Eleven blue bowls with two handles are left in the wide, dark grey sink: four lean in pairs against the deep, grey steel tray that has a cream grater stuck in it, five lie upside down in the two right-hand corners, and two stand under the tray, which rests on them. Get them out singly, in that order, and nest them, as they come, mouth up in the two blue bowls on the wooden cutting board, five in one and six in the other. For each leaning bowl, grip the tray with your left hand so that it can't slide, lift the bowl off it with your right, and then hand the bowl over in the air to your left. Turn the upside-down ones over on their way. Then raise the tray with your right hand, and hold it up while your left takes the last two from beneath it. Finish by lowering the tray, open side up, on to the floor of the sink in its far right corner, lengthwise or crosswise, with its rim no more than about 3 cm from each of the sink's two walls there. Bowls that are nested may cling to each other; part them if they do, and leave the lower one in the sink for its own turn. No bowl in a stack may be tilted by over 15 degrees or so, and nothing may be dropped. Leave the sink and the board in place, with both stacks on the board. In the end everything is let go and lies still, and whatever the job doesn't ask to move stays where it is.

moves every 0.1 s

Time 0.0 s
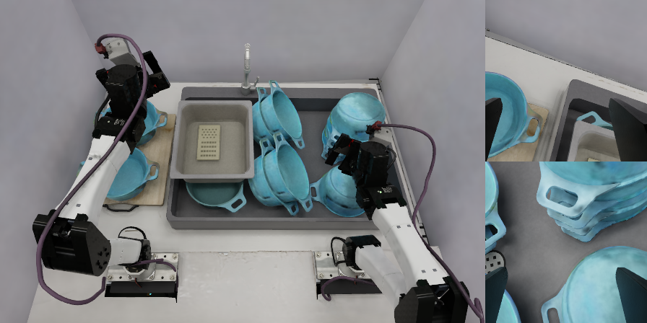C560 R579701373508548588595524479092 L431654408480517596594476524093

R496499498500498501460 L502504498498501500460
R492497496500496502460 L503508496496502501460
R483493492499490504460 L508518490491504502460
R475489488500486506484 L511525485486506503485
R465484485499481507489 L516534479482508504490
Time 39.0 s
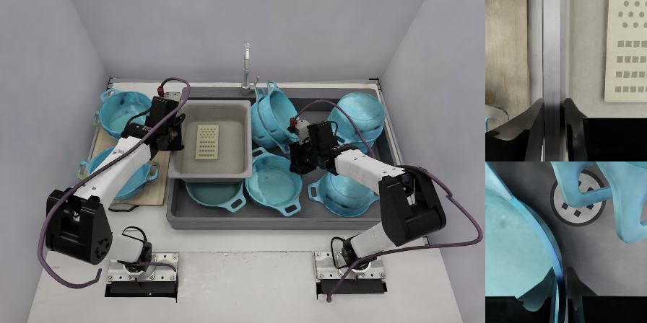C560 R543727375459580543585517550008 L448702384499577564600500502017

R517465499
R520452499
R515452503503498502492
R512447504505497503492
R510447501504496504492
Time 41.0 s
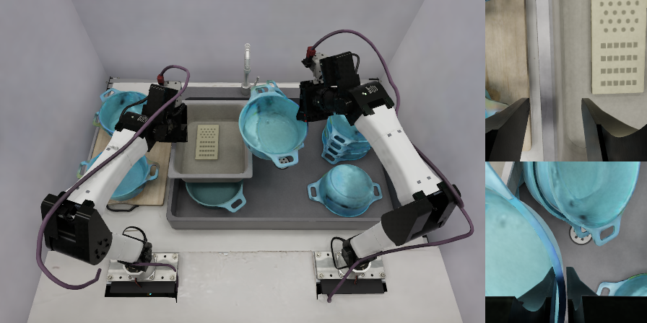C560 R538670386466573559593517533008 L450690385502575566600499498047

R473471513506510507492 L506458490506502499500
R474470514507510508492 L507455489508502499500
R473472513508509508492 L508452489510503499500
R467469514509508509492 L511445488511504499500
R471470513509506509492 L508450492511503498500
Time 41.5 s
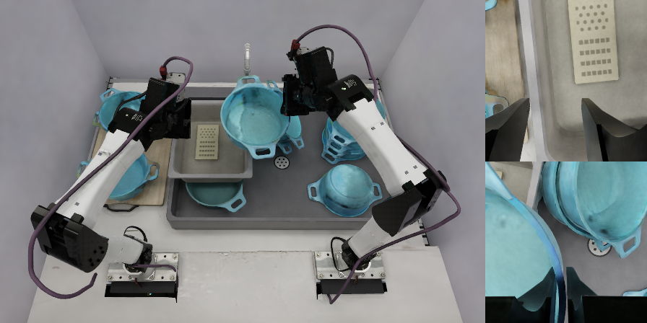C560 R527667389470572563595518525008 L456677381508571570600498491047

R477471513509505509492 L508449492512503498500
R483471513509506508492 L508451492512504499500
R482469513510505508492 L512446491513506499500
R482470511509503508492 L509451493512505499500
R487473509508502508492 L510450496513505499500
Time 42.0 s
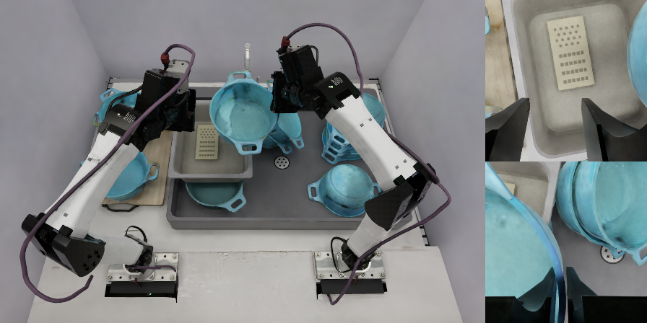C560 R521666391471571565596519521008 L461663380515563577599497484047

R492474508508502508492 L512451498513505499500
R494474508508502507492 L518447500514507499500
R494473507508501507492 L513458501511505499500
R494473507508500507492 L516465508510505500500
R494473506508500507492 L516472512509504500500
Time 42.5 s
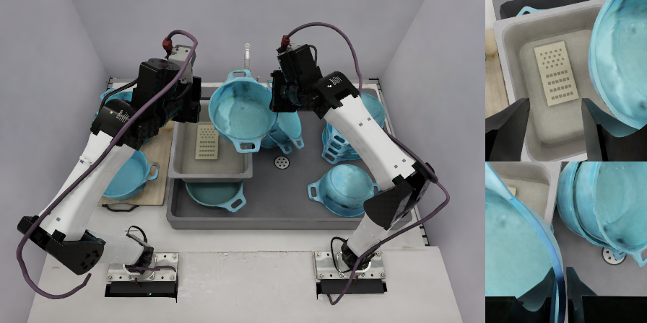C560 R521665391472570566596520520008 L467650380522553582597497476047

R494476506507500507492 L520471515509505500500
R495481505506500506492 L519469513510505499500
R497486502504500504492 L516469513510504499500
R499490500503499503492 L515471512510504498500
R500493499 L513473512510503498500
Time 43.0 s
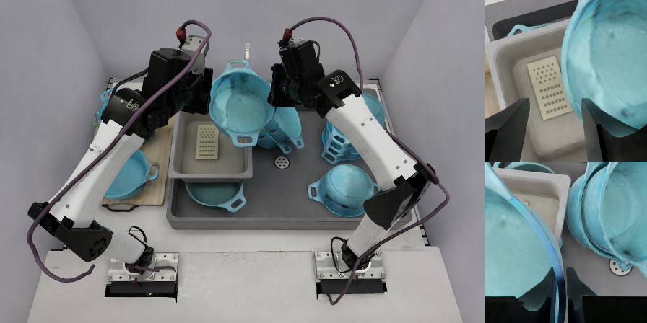C560 R519661393470565570595523520008 L473647384526551582596499471047

R501495498 L512476511509503498500
R501496497 L511476510509502497500
R502498497 L511475509509502497500
R502500498 L509475508509502497500
R501503499 L509475508508502497500
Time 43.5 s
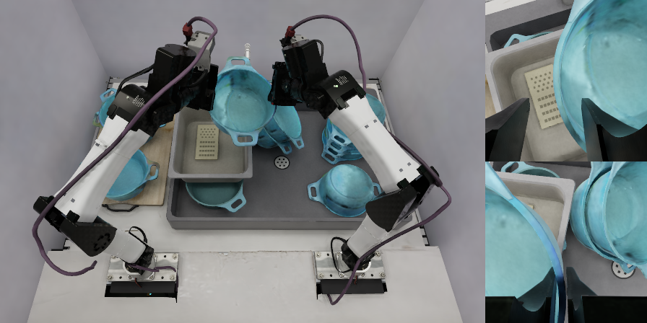C560 R519658393467563571594525521008 L476646387527549583595500469047

R501505500 L509476508508502497500
R501506501 L508478507508502497500
R501506501 L506480505507502497500
R501506501 L505480503507501497500
R501506500 L505481503506501497500
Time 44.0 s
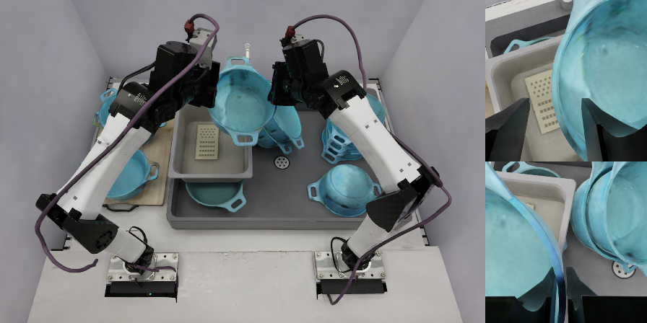C560 R519658393467563571594525521008 L477645388528548583595501468047

R501506500 L505481503506501497500
R500506500 L504481503506501497500
R500504500 L504483502506501497500
R500502501 L502487501504501498500
R500502501 L501493500
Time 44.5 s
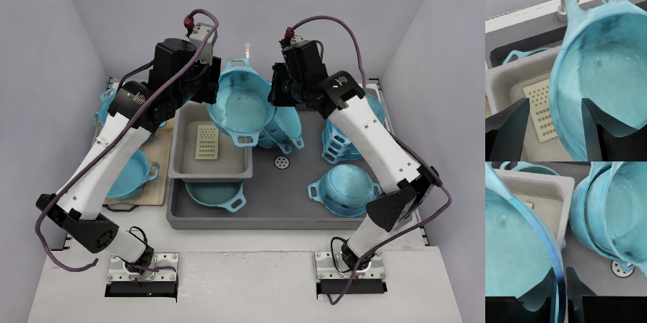C560 R519659393468563570595525522008 L478641389530544585594500467047

R500502501 L500496499
R500502500 L500499499
hold
R500502500
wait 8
L500504502
L501506504
L502513509500502501500
L504520515500503501500
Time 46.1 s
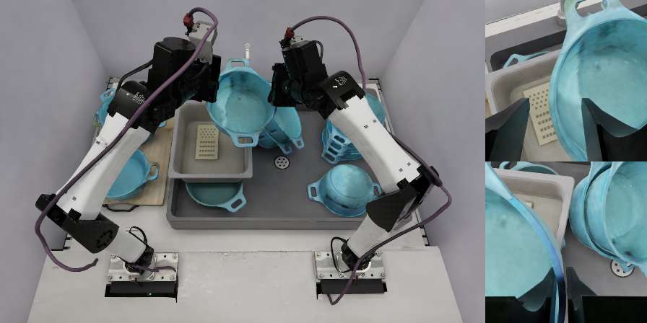C560 R519659393468563570595524522008 L479641390530543585594500466047

L506529520500504502500
L506531523500504501500
L504527524
L505525523
L504520519
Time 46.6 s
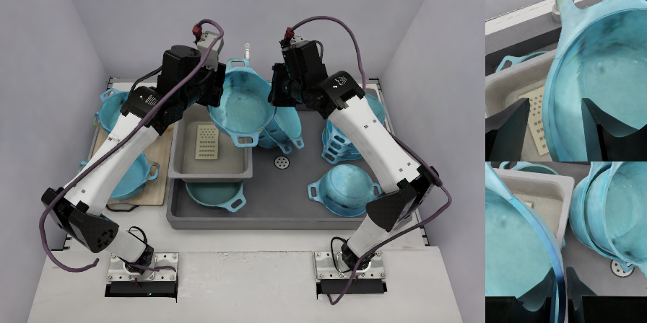C560 R519659393468563570595524522008 L481650395533544583593501462047

L504518517
L501514513
L499511511
L498511509
L498511508
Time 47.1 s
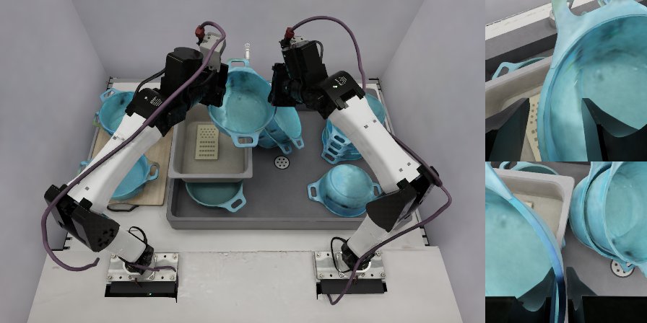C560 R519659393468563570595524522008 L482651397534542584592501462047

L497511508
L497511507
L499508505
L500504501
L501500500500500500460
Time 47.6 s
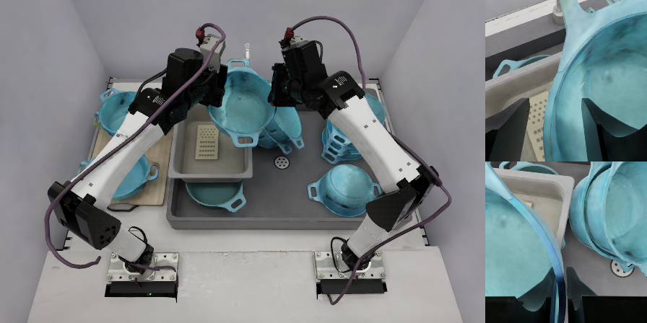C560 R519660393468564570595524522008 L481655399533544584593501463041

L500498499500500500460
L500498499500500500465
L500499498500500501490
L500499498500501501490
L500499498500501501490
hold
L500499498
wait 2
R500500500500500499523
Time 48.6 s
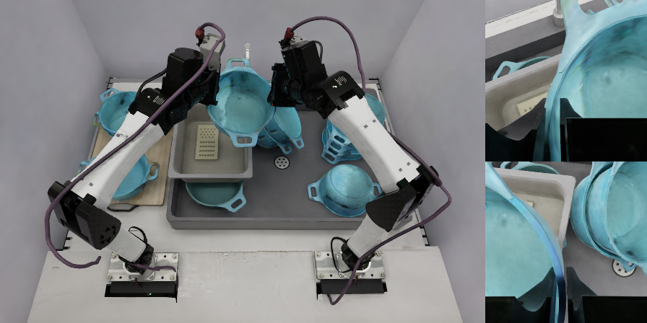C560 R519660392467564570594525521008 L482654399533543584593501463011

R500500500500500499523
R501500501500501499521
L501494501501499497493
L503491503502498495492
L503490503503498495492
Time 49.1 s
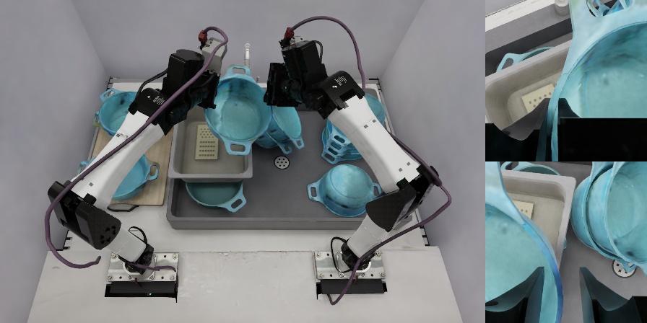C560 R519659393467563570594525521030 L480657397533547582592505461009

L503490503503498495492
L503490503503498495493
L502491504502498496493
R502497497 L501492503502499497493
R502496496 L500494502
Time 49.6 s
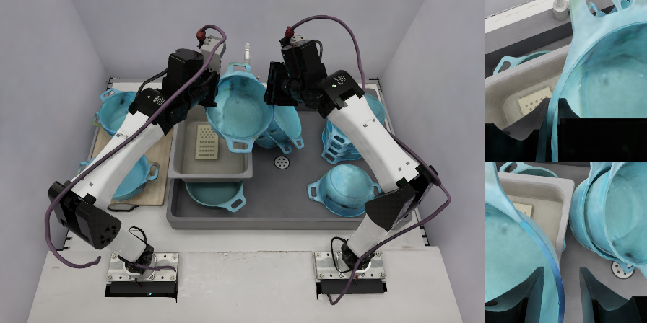C560 R519659393468563571595525521030 L481656398533545583593502462009

R506488493499499500508 L501495502
R508481490499499500508 L501496501
R514476487500497501507 L497497501501499500493
R518475485500495502500 L494499501
R525485488501492504500 L481503503499494499493
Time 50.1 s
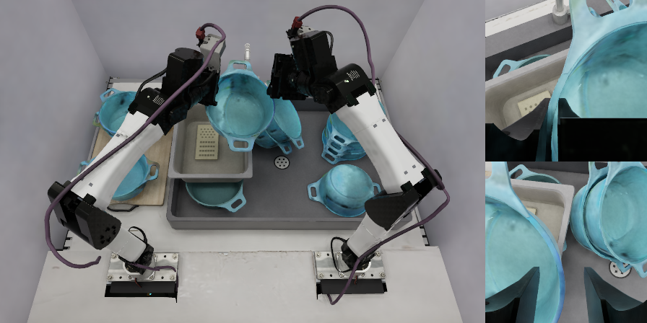C560 R523651392467561572594525522038 L481655399533544583593501462009

R529488488502489507500 L468506504499491499493
R526494490505487510500 L454510506498487498493
R518499494507485511500 L447513504497485498493
R508504499509483512500 L446515501497485498493
R500511505509482511500 L448516500497485498493
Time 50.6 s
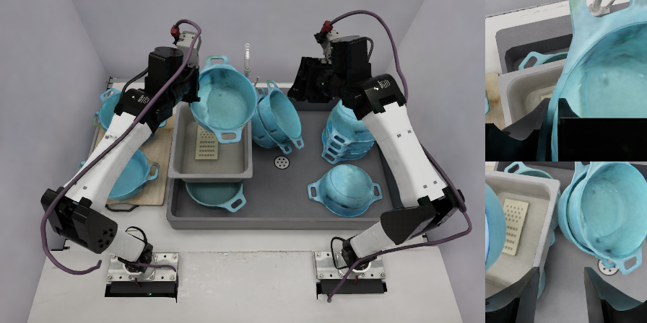C560 R536654392457557570590533528038 L466656402522544587597498477009

R498515508509481511500 L448518500496485498493
R496515508510481511500 L448519501496485498492
R494506505510484510500 L460516500497488498493
R492508504510484509500 L461517499497488498492
R489510505510484509500 L461516498497488498493
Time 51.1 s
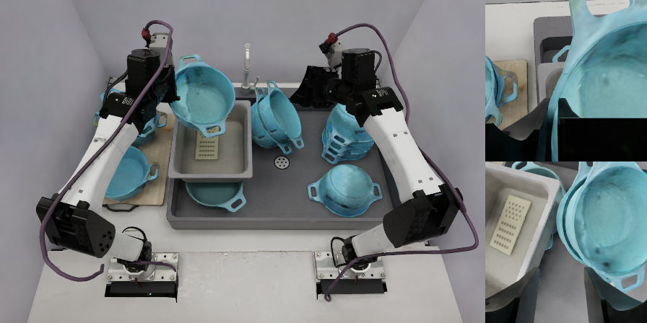C560 R537664397444551565583539540038 L450660404508546589600494494009

R491519507509484509500 L453517499497486497493
R492516505507487508500 L460516498497489498493
R490519506506487507500 L461517498497489498493
R487524508505487506500 L462518498497488498493
R487535510503487506500 L456520499496487497493
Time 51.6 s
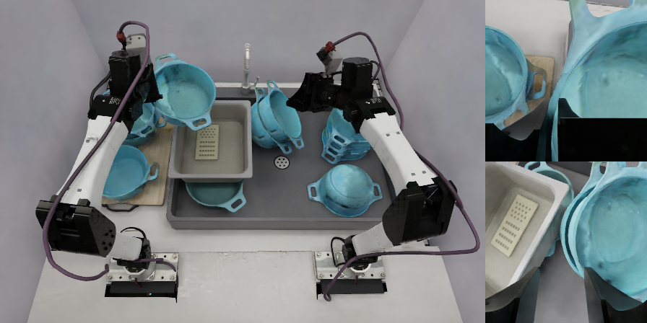C560 R536672400434544561575542551038 L435663406495547588599491510009

R490532507501489505500 L463518498497489498493
R491526505501490504500 L462520498496489498493
R490518503502491504500 L463523500496489497493
R489517502502491504500 L457527501495487497493
R491518500501492504500 L463526500495489497493
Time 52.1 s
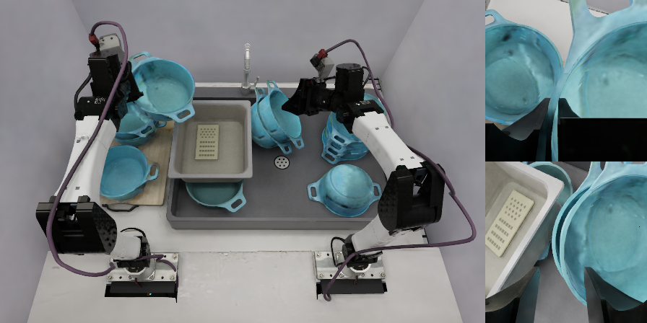C560 R534681404430542557571544555038 L419664407482546587596488526009

R493516497500493503500 L465531502494489497493
R494511495500494503500 L464534502493488496493
R495508495501495503500 L458535503493486496493
R496508494500495502500 L463533501493488497493
R496509493499495502500 L463531501494488497493
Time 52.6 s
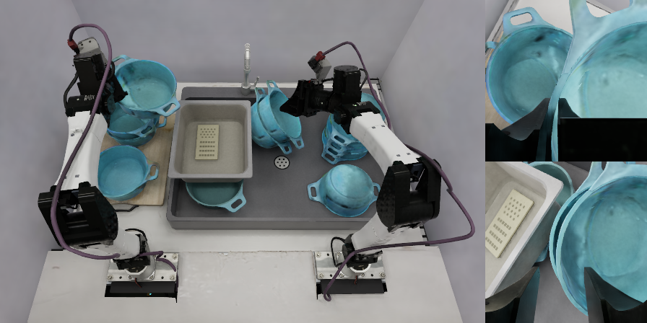C560 R533683405428541556570544557038 L406670409472550582591485540009

R497508493499495502500 L463529502495488497493
R497508493499495502500 L456529503495486496493
R497507493499496502500 L463527501495487497493
R497507493499496502500 L464527501496487497493
R497507494499496502500 L468522502498488498493
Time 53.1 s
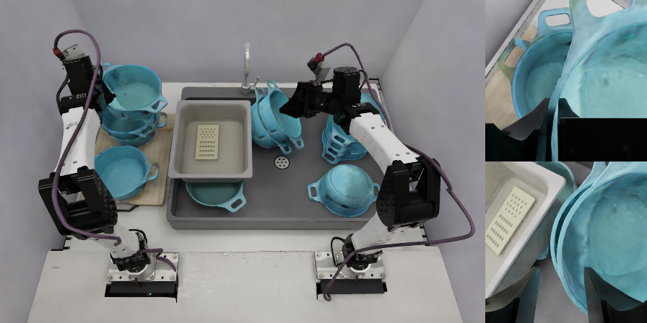C560 R532684404427541554568545558038 L393678410463554575583483552009

R498504496 L467520503499489498493
R499501498 L470519501498490498492
L475520499497491499493
L482518499498493499493
L485516499499494500493
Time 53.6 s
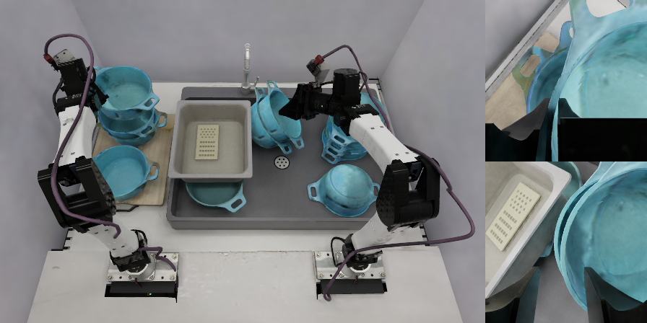C560 R532685403425540552566546560038 L385683412458555572578482560009

L486516498499495500493
L486519496497495500493
L488521494496496499493
L491525493495496499493
L493527492495497499493
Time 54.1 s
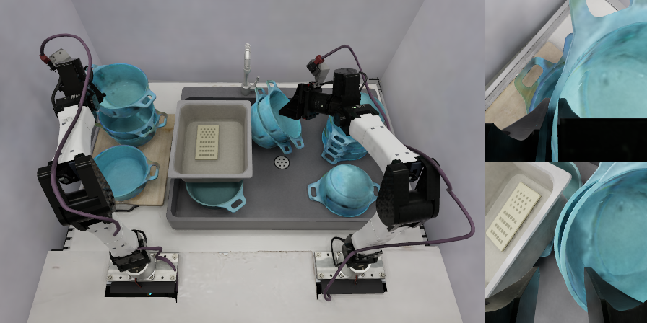C560 R532685403425540552566546560038 L383684413456553572576480561009

L494528492495497499493
L495528491495497499493
L495525491494498499493
L495522491495498499493
L495520491495498499493
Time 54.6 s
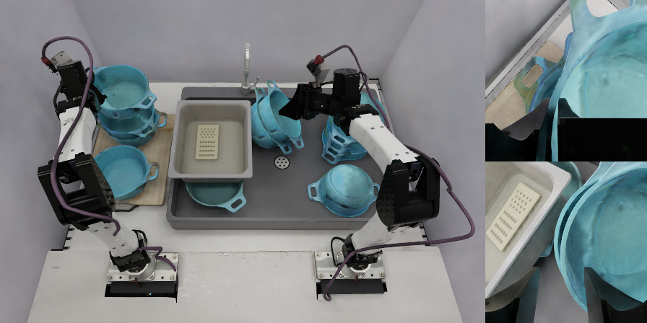C560 R532685403425540552566546560038 L382686413456553572576480562009

L495520491495498499493
L495521490494498499493
L496519491494498499493
L498514493496498500493
L500508496
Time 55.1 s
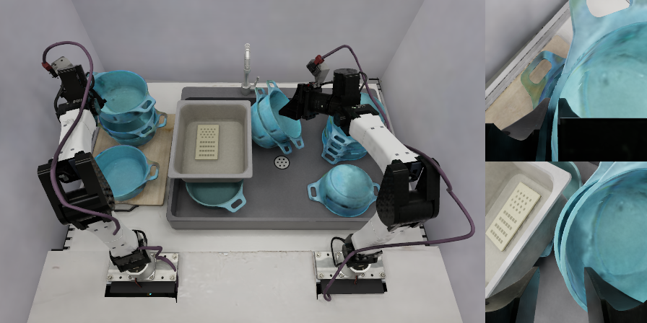C560 R532685403425540552566546560038 L381690411455556569575482564009

L501504497
hold
L501497500
L501497500
L502497501
L502497501
L501497501
L501497500
L501497500
L501497500
L501497500
L500497500
L500497500
L500497500
L500497500
L501498500
L500498500
L501501501500501499493
L501504501501500498493
L502511502501500497493
L503517503502500496493
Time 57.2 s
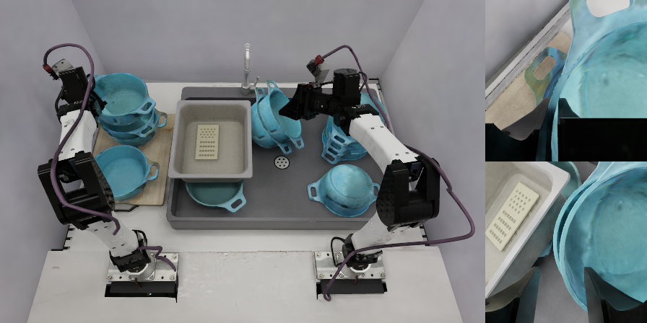C560 R532685403425540552566546559038 L381692411454557568574482565009

L503523503502501495493
L503528503501501495493
L502526504501501496493
L500522505502501497493
L499521505502500498493
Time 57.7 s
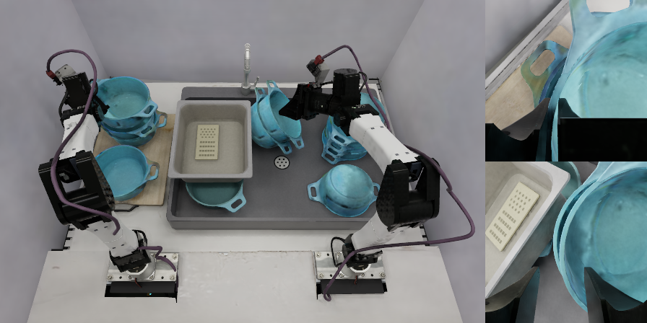C560 R532685403425540552566546559038 L382696411455557569574480565009

L499523504
L499522504
L499521504
L499518503
L499517503
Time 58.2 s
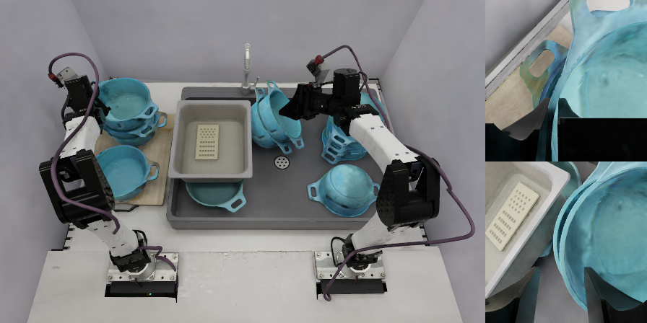C560 R532685403425540552566546559038 L382698411455556569574480565009

L500516502
L500516502
L500516502499500497525
L500516502499500497525
L500515501499501498523
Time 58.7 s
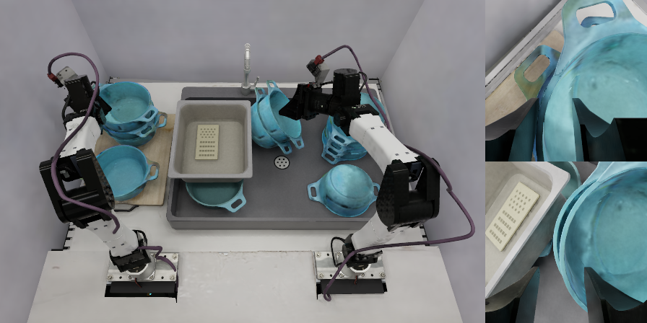C560 R532685403425540552566546559038 L382698413455554571573477564032

L500517497497501498500
L500517494495501499500
L500512494495500499500
L500505496497500500500
L500503496
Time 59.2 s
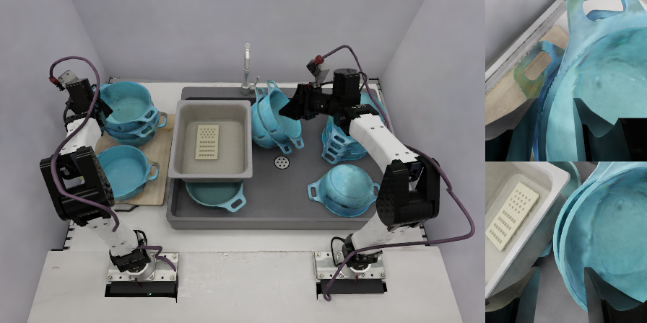C560 R532685403425540552566546559038 L381701412456556570573476564033

L500502496
L500499496
L499496496
L498483495498500500510
L495469494499501501510
L501454492500503502508
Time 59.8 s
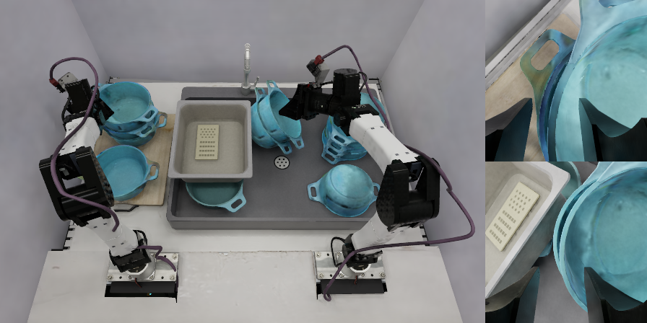C560 R532685403425540552566546559038 L381702410457561567572478566042

L508441490501506503500
L524444485500510503500
L535451482499513504500
L539463483498513503500
L546475484496515503500
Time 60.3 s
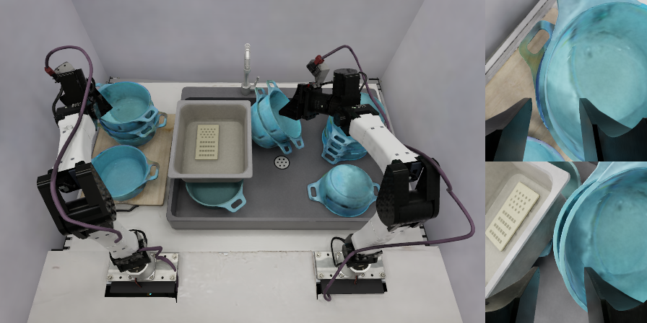C560 R532685403425540552566546559038 L388690405462562569578481560043

L549483484495516503500
L550486483495516504500
L540487485497513504500
L540491484496513504500
L540496482495513503500
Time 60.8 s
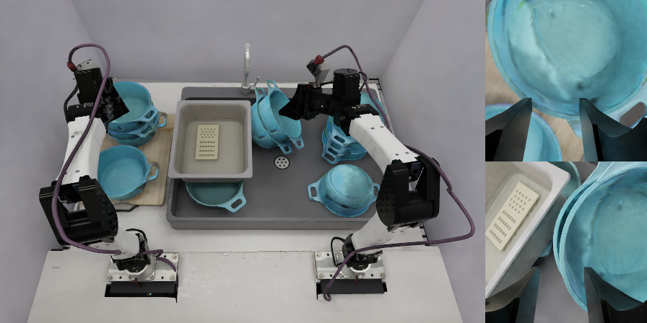C560 R532685403425540552566546559038 L403686401472565571587485547043

L546499480494514504500
L539498482495512503500
L538497482495512504500
L537498481495512504500
L542500479495514505500
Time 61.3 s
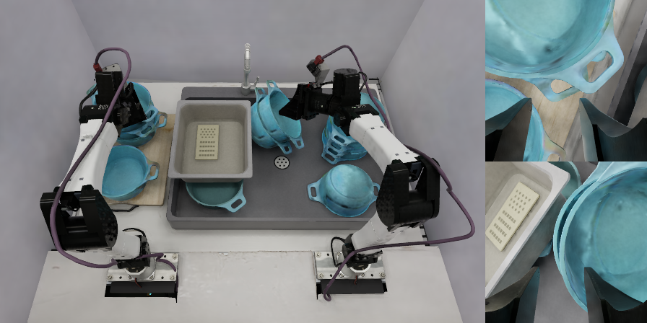C560 R532685403425540552566546559038 L419688397483569570594489534043

L535499482496511505500
L533499481496511505500
L532500481496511506500
L538501479495512506500
L532500481496511506500
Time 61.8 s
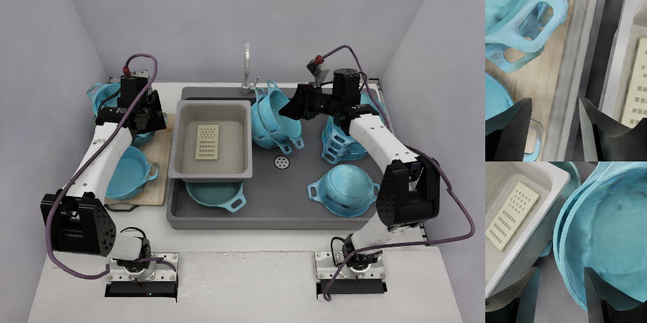C560 R532685403425540552566546559038 L435690392493573567598493518043

L526501482497509505500
L519502484498507505500
L518503485498507505500
L518502486498507505500
L515500488499506505500
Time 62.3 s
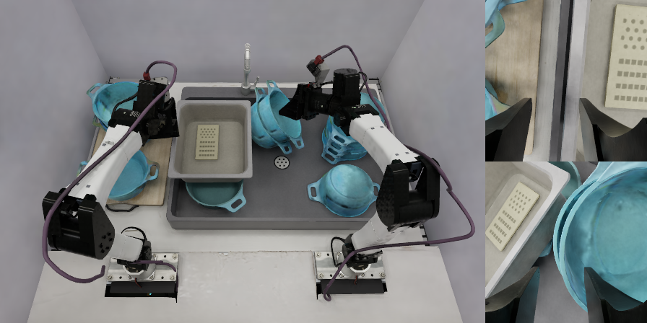C560 R532685403425540552566546559038 L444692388498576565600496508043

L508499491500504504500
L505500492500503504500
L504501492500502504500
L505501493500503504500
L506502493500503504500
